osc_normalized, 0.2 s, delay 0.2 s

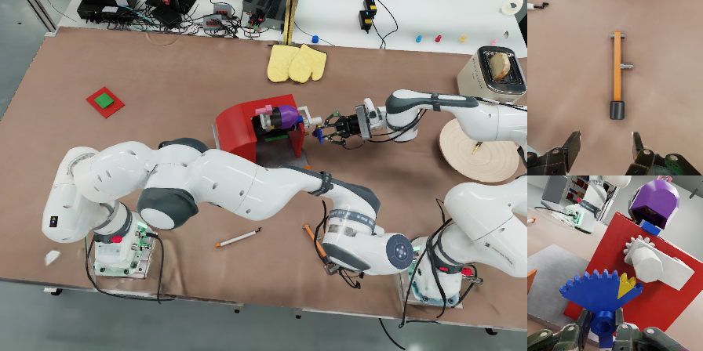R 414 -134 100, -21 95 -24, 80 31 52, 26. L -67 -193 123, 11 14 -98, 55 -83 -6, 56. Camera -283 28 1110, 44 3 -90, 9 -100 1

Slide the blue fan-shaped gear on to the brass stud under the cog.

[-0.002, -0.001, 0.003, 0.000, 0.000, 0.000, 1.00, 0.001, 0.001, 0.002, 0.000, 0.000, 0.000, -0.31]
